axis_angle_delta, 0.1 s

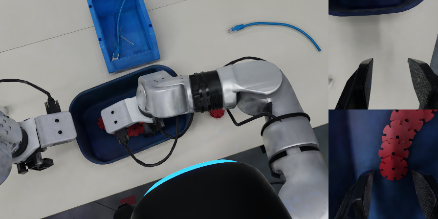R 255 10 17, -4 19 -98, 100 4 -3, 45. L 242 199 100, -1 -13 -99, -100 -1 1, 41. Camera 75 26 693, 28 -10 -96, -32 -95 0

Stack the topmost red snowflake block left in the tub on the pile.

right position: 0.1 0.5 0.3; rotation: 0.32 -0.64 0.70 1.4; gripper: 4.5
left position: 0.0 0.0 0.0; rotation: 0.92 0.10 0.37 0.1; gripper: 4.0
